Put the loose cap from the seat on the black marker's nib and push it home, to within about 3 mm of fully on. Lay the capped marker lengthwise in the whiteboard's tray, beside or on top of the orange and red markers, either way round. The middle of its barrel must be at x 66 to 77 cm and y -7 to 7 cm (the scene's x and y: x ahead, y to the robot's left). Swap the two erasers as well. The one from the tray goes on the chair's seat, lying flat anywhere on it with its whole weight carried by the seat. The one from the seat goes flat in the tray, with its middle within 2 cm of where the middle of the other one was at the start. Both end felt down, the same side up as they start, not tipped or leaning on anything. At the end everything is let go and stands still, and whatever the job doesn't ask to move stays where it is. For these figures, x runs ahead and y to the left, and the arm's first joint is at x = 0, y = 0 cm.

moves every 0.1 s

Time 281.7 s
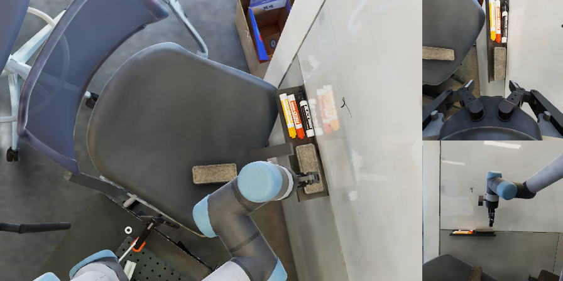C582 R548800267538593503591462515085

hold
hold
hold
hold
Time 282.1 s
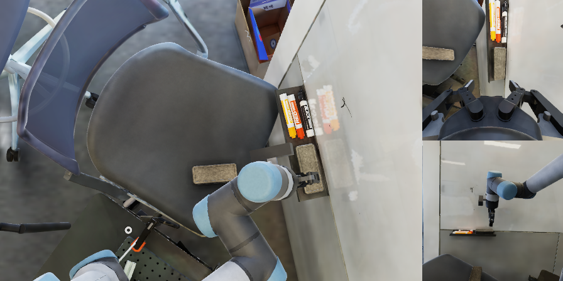C582 R548800267538593503591462515085

hold
hold
hold
hold
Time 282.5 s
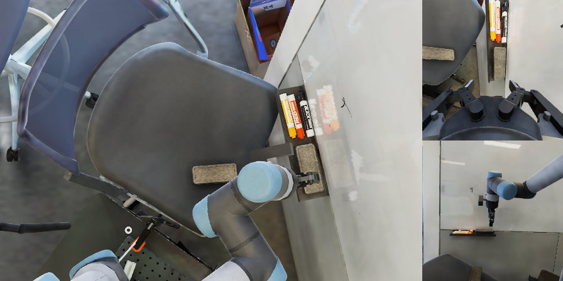C582 R548800267538593503591462515085

hold
hold
hold
hold
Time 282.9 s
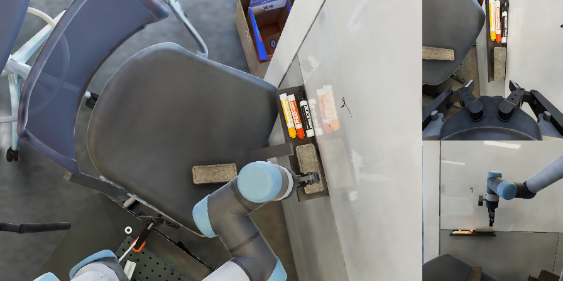C582 R548800267538593503591462515085

done
